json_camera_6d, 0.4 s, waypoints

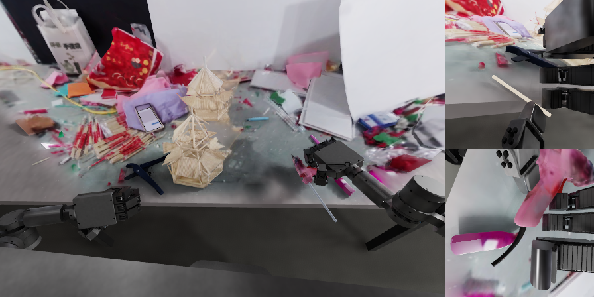R 339 84 761, 0 64 77, -17 76 -63, 23, tips -60 -75 128, -67 -110 133, -37 -114 121, -6 -90 64. L -332 185 732, -7 5 100, 86 -50 8, 7, tips -58 97 112, -54 107 107, -30 130 118, -11 105 32. Base. Head 5 50. Camera 679, -1 -64 -77
{"right": {"position": [0.339, 0.084, 0.761], "rotation": [0.986, 0.126, -0.108, -0.165, 0.762, -0.626], "gripper": 0.023, "thumb": [-0.060, -0.075, 0.128], "index": [-0.067, -0.110, 0.133], "middle": [-0.037, -0.114, 0.121], "ring": [-0.006, -0.090, 0.064]}, "left": {"position": [-0.332, 0.185, 0.732], "rotation": [-0.504, -0.864, 0.012, 0.862, -0.501, 0.083], "gripper": 0.007, "thumb": [-0.058, 0.097, 0.112], "index": [-0.054, 0.107, 0.107], "middle": [-0.030, 0.130, 0.118], "ring": [-0.011, 0.105, 0.032]}, "base": [0.000, 0.000, 0.000], "head": [0.088, 0.872]}

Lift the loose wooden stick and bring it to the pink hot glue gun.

{"right": {"position": [0.338, 0.083, 0.761], "rotation": [0.986, 0.127, -0.107, -0.166, 0.762, -0.626], "gripper": 0.010, "thumb": [-0.059, -0.075, 0.129], "index": [-0.067, -0.110, 0.133], "middle": [-0.037, -0.114, 0.121], "ring": [-0.006, -0.090, 0.064]}, "left": {"position": [-0.331, 0.182, 0.730], "rotation": [-0.504, -0.864, 0.012, 0.862, -0.501, 0.083], "gripper": 0.015, "thumb": [-0.058, 0.095, 0.114], "index": [-0.055, 0.110, 0.110], "middle": [-0.031, 0.133, 0.120], "ring": [-0.011, 0.105, 0.032]}, "base": [0.000, 0.000, 0.000], "head": [0.087, 0.871]}
